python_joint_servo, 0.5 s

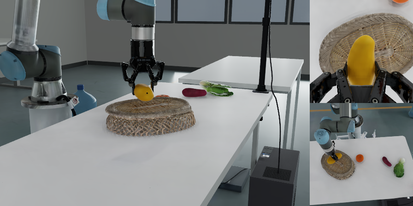R joints 113 -105 -105 -61 90 -130, 557 93 113, 0 0 -100, 44 90 0, 58. Camera 1489 -601 363, -76 61 -24, 62 78 0
arm.servo_j([1.975, -1.835, -1.829, -1.058, 1.570, -2.276])
arm.gripper.move(0.058)

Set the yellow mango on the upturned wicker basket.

arm.servo_j([1.933, -1.843, -1.826, -1.049, 1.569, -2.333])
arm.gripper.move(0.018)
